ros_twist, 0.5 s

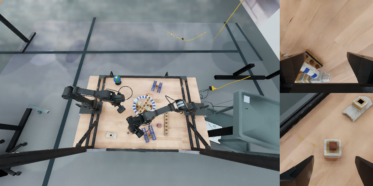R -207 98 86, -39 51 -77, 79 61 1, 55. L -2 204 122, 0 -26 -97, 78 61 -16, 80. Camera -290 22 1046, 41 1 -91, 2 -100 0

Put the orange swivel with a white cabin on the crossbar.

right_twist: {linear: {x: -0.016, y: 0.017, z: -0.034}, angular: {x: 0.00, y: 0.02, z: 0.00}}
right_gripper: {position: 0.054}
left_twist: {linear: {x: 0.000, y: 0.000, z: 0.000}, angular: {x: 0.00, y: 0.00, z: 0.00}}
left_gripper: {position: 0.079}
